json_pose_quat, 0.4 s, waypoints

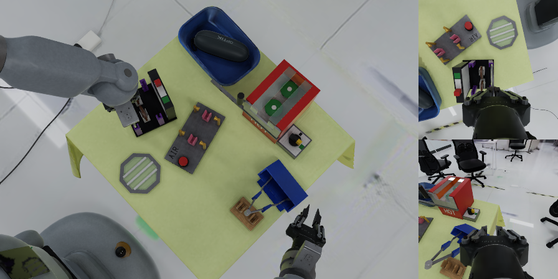R 619 -336 192, 70 25 -67, 34 -94 -1, 22. L 465 204 165, 4 14 -99, -95 32 1, 5. Camera 361 -228 1448, 15 16 -98, 72 -69 0
{"right": {"position": [0.619, -0.336, 0.192], "rotation": [0.072, -0.899, -0.155, -0.402], "gripper": 0.022}, "left": {"position": [0.465, 0.204, 0.165], "rotation": [0.057, -0.581, 0.811, 0.047], "gripper": 0.005}}

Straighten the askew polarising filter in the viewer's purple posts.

{"right": {"position": [0.620, -0.336, 0.192], "rotation": [0.072, -0.900, -0.154, -0.402]}, "left": {"position": [0.471, 0.221, 0.189], "rotation": [-0.046, -0.584, 0.810, -0.031], "gripper": 0.000}}
